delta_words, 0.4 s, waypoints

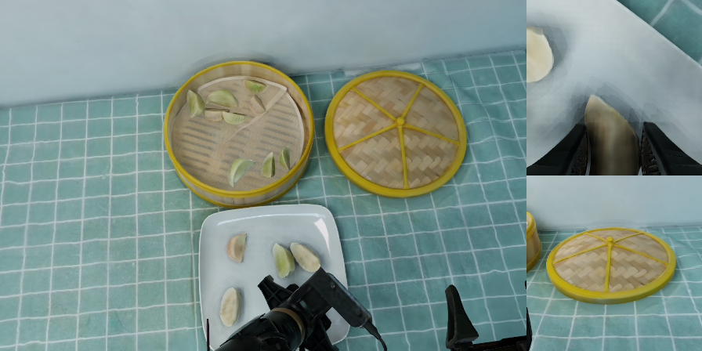R 295 604 76, -12 22 97, 99 1 12, 99. L 73 744 72, 34 89 32, 68 0 -74, 28. Camera 773, 0 93 36, 100 0 0

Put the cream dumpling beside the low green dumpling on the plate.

R right 0 tipaway 0 L left 1 down 3 near 1 tipaway 0 close 1
